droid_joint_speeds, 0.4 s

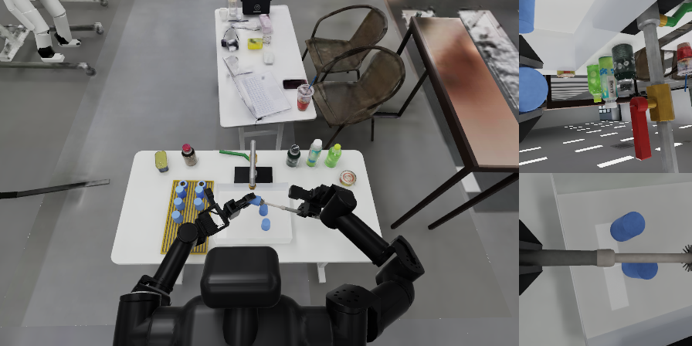R joints -35 -51 51 -104 0 47 64, 447 -225 121, 7 34 -94, 98 -19 1, 15. L joints -11 17 -23 -82 96 35 -5, 493 -13 154, 57 -81 -12, -3 -17 99, 40. Camera -7 -29 1252, 49 -1 -87, -1 -100 1

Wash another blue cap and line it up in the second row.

[0.14, -0.07, -0.15, 0.05, 0.04, -0.15, 0.05, 1.00, 0.00, 0.00, 0.00, 0.00, 0.00, 0.00, 0.00, 0.80]
